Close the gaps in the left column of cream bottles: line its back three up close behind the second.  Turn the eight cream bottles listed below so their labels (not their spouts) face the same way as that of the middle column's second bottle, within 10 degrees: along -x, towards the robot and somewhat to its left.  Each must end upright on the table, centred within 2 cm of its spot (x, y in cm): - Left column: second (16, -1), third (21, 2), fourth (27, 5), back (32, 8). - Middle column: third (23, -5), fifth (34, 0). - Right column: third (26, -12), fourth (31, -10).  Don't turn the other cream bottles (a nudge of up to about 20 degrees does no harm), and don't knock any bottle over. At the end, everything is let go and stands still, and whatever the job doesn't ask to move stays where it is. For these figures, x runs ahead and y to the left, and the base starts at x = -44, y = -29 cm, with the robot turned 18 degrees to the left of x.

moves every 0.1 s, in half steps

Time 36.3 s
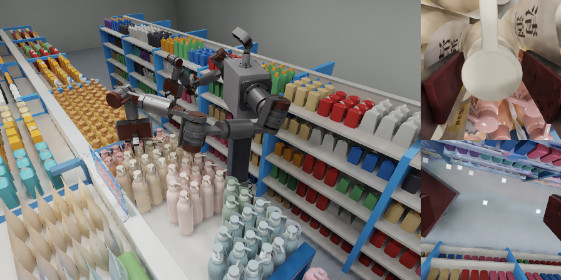C534 R423709679472596491424484563085e460703728 L415681494500600499402500481042e486617458 E500541

hold
hold
L500482500
L500464500
L500450500
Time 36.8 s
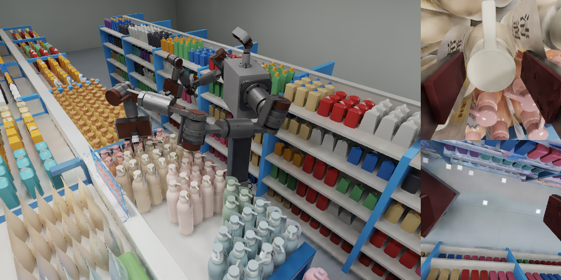C534 R423709679472596491424484563085e460703728 L415677494500600499402500480042e486615459 E500541

L500442500
L511448515500464500500
L524458530500426500500
L532478538502408500500
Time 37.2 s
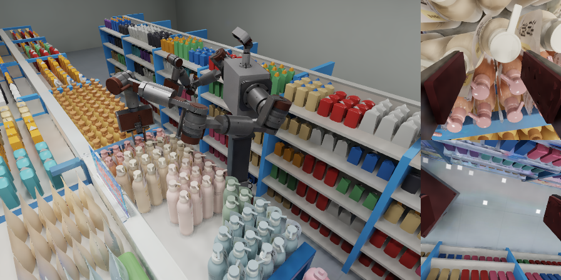C534 R423709679472596491424484563085e460703728 L417668497500600499412500453042e486609460 E500541

L534494541502396500500
L531500536500392500500
L528500531500394500500
L515514516500420500500
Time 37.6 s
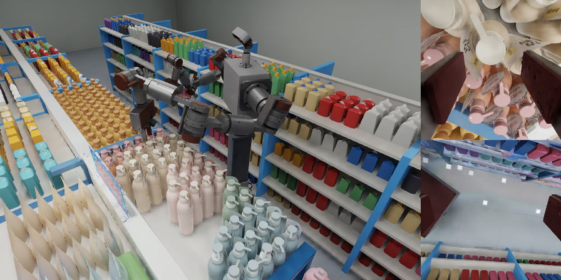C534 R423709679472596491424484563085e460703728 L424667505500600500482500402042e488607459 E500541

L503528503500448500500
L500520500500474500500
L500506500
hold
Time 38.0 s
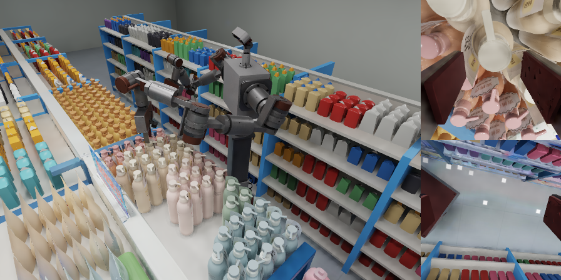C534 R423709679472596491424484563085e460703728 L424670506500600500500500400042e488608458 E500541

hold
L500514498
L501528496
L502540499
L502544500
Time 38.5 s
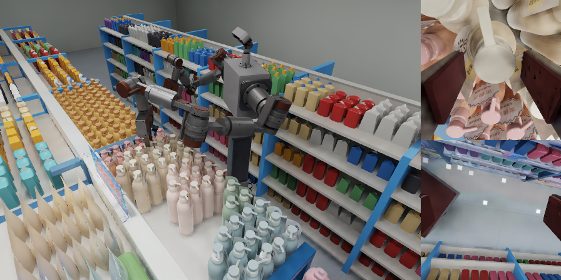C534 R423709679472596491424484563085e460703728 L424675505500600500499500400042e488610456 E500541

L500534500
L500518500
L500510500500500500480
L500506498500500500480
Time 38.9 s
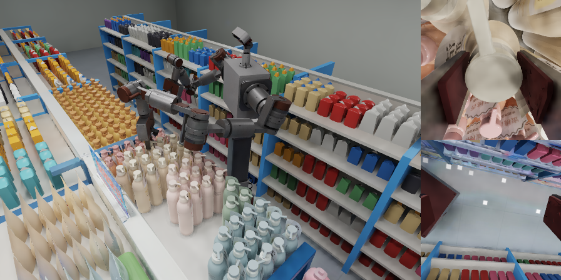C534 R423709679472596491424484563085e460703728 L424680505500600500499500400033e488613456 E500541

L500488498500500500490
L498474500500500500490
L500482502500500500491
L500494502
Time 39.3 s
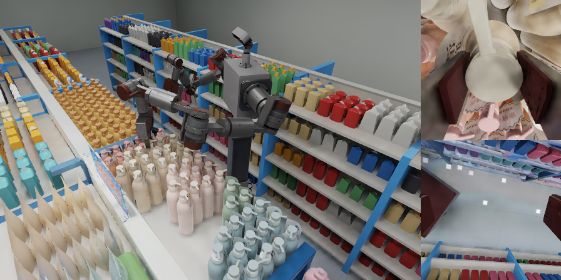C534 R423709679472596491424484563085e460703728 L424678505500600499500499400032e488612456 E500541

hold
hold
L502500500500520500490
L502500500500540500490
L500500500500564500490
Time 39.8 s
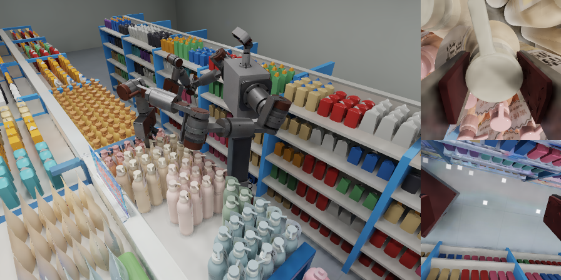C534 R423709679472596491424484563085e460703728 L424678505500600500477500403032e488612456 E500541

L500500500500584500490
L500500500500586500490
L500500498500586500490
L500500498500588500490
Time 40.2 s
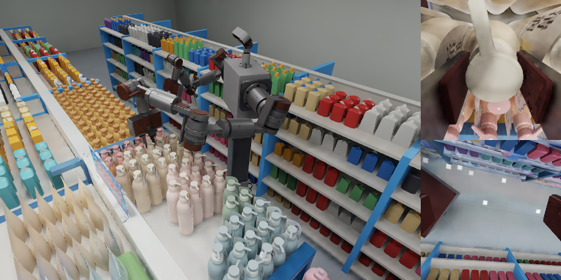C534 R423709679472596491424484563085e460703728 L425678505500600500421500439032e488614456 E500541

L500500500500588500490
L500504500500568500490
L500508500500548500490
L500514500500524500490
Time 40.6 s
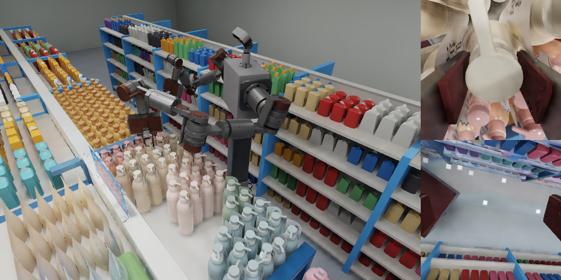C534 R423709679472596491424484563085e460703728 L425679505500600500402500481032e487616455 E500541

L500520500
L500514500500500500514
L500506500500500500510
hold
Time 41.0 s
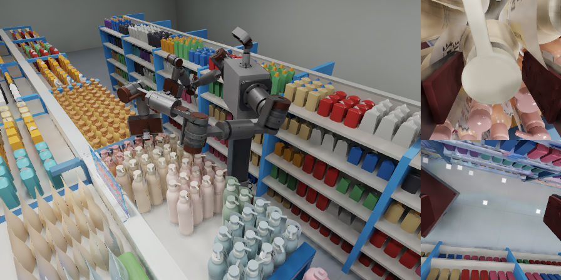C534 R423709679472596491424484563085e460703728 L425681505500600500402500482043e487617455 E500541

hold
hold
hold
L500482500
L500462500
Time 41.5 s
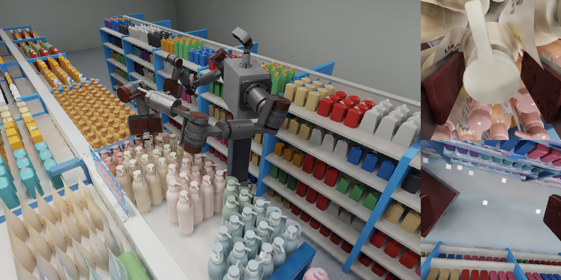C534 R423709679472596491424484563085e460703728 L425679505500600500402500482042e487616455 E500541

L500448500
L500442500
L523448464500470500500
L548460429500440500500
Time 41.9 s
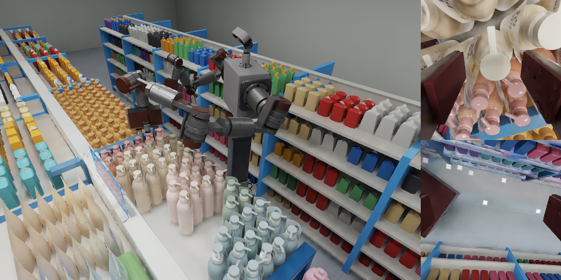C534 R423709679472596491424484563085e460703728 L426670502500600500404500472042e489611455 E500541

L552478418500424500500
L549492423500414500500
L528514457500434500500
L509530488500456500500
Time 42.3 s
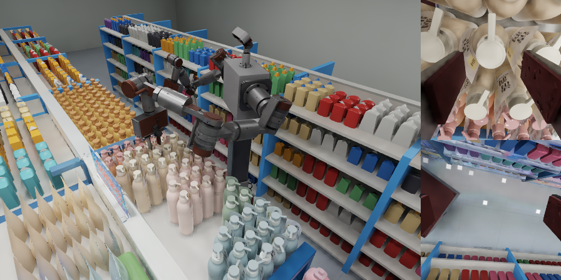C534 R422709679472596491424484563085e460703728 L436668488500600500437500422042e499610441 E500541

L500518498500480500500
L500504500
hold
hold
L497516503
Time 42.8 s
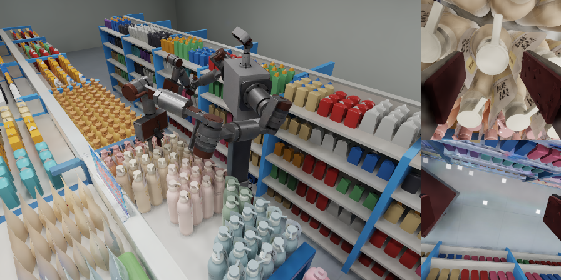C534 R422709679472596491424484563085e460703728 L436671488500600500441500419042e499611441 E500541

L495532505
L498544501
L500546500
L502532500
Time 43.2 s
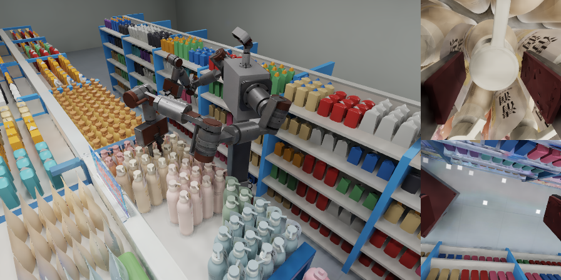C534 R422709679472596491424484563085e460703728 L435679489500600500441500419042e499615440 E500541

L502518500
L500510500500500500480
L500506500500500500480
L500490500500500500490
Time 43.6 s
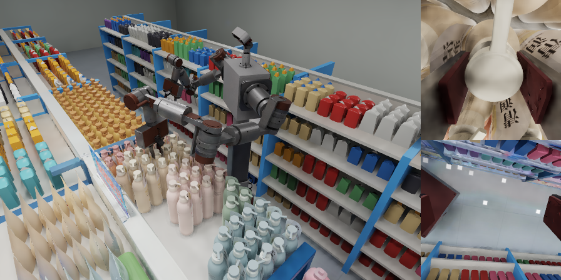C534 R422709679472596491424484563085e460703728 L435681489500600500441500419032e499616440 E500541

L500474500500500500491
L500482500500500500491
L498494501
hold
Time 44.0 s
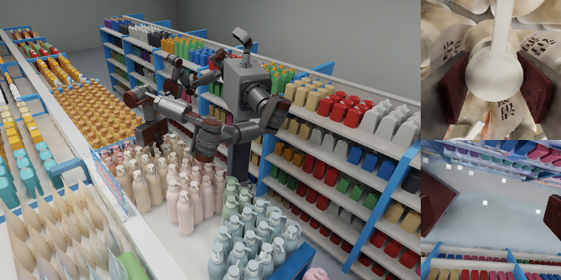C534 R422709679472596491424484563085e460703728 L435678488500600499441500419032e499615440 E500541

hold
L501498502500514500490
L501498502500528498490
L502500500500546498490
L502500500500560500490
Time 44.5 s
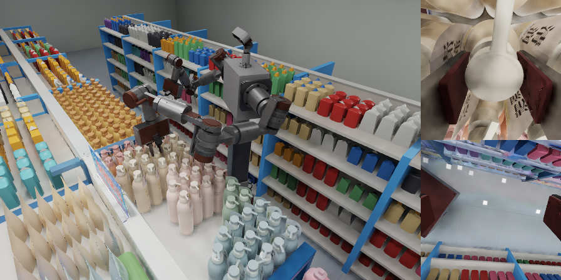C534 R422709679472596491424484563085e460703728 L436678489501600500421501438032e498616440 E500541

L500500502500562500490
L500500502500562500490
L500504500500548500490
L500508500500534500490
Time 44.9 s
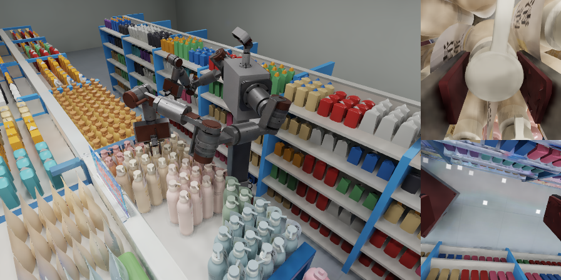C534 R422709679472596491424484563085e460703728 L436679489501600500403501475032e498617440 E500541

L500514500500518500490
L500518500
L500514500500500500514
L500506500500500500510
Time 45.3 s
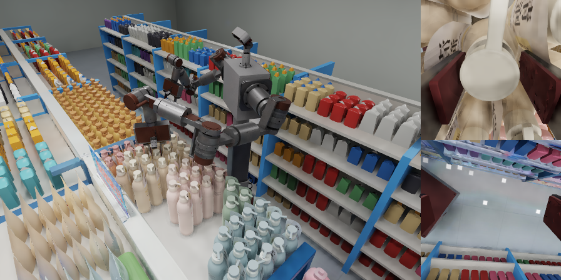C534 R422709679472596491424484563085e460703728 L436681489501600500402501480041e498618440 E500541

hold
hold
hold
hold
L500482500
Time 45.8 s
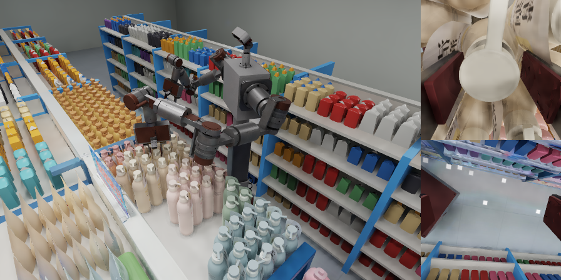C534 R422709679472596491424484563085e460703728 L436681489501600500402501480042e498618440 E500541

L500464500
L500450500
L500444502
L517456481500500500540
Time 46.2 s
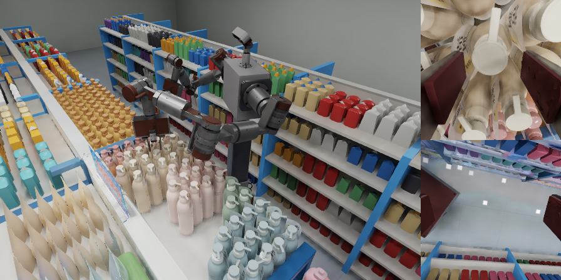C534 R423709679472596491424484563085e460703728 L436671488501600499402501480051e499613440 E500541

L534472463500500500540
L557470433500500500523
L573460414
L577456407
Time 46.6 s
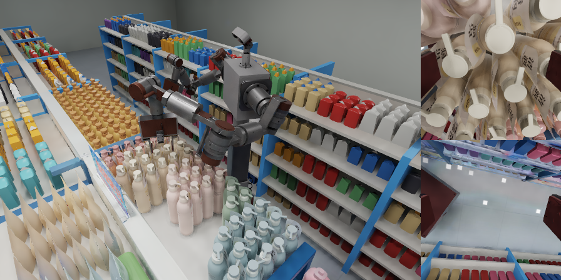C534 R423709679472596491424484563085e460703728 L449664474501600499402501480083e510612430 E500541

L577458409
L562468426
L545476447
L522488474
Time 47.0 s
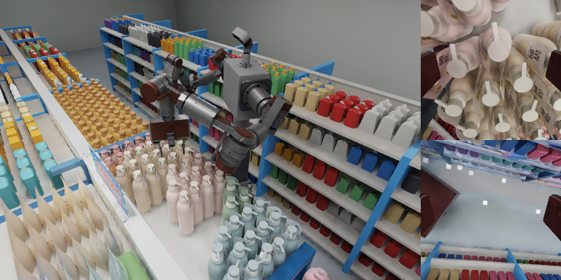C534 R422709679472596491424484563085e460703728 L461658460501600499402501479083e523613421 E500541

L506496493
hold
hold
hold
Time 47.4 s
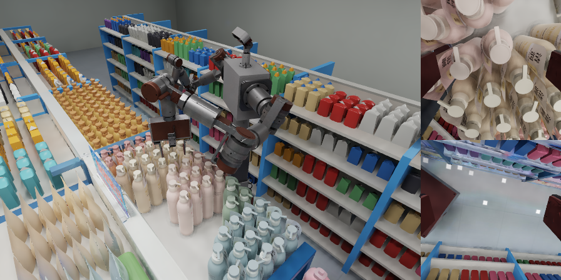C534 R422709679472596491424484563085e459703728 L461657460501600500402501479083e524613421 E500541

hold
hold
hold
hold
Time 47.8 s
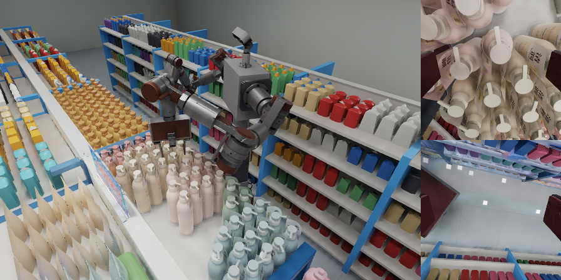C534 R422709679472596491424484563085e459703728 L461657460501600500402501479083e524613421 E500541

hold
hold
hold
hold
